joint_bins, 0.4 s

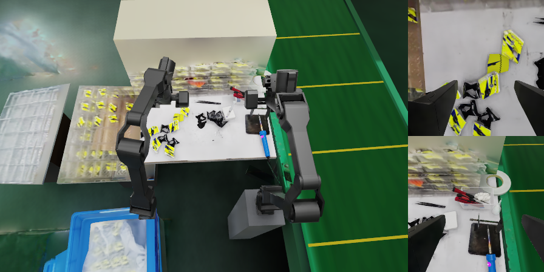R joints 0 69 72 -45 0 -1, 344 -229 265, 75 1 -66, 2 -100 0, 86. L joints -13 109 97 -66 -4 -11, 402 149 127, 22 2 -98, -2 -100 -2, 65. Camera -170 20 955, 46 -2 -89, -4 -100 0

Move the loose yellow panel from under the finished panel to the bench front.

128 128 128 128 128 128 255 122 192 176 103 138 120 176
